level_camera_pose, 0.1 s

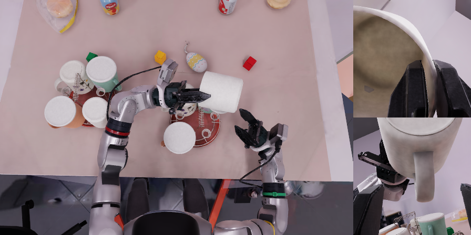R 188 625 160, -68 -57 46, 35 30 89, 55. L 83 528 195, 93 -37 -9, -33 -66 -68, 7. Camera 853, 2 97 26, 100 -2 0
R547656290432443546535530589055 L521632299593463491467434432007

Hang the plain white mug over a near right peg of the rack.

R547656290432443546536530589055 L521632299593463491467434432000
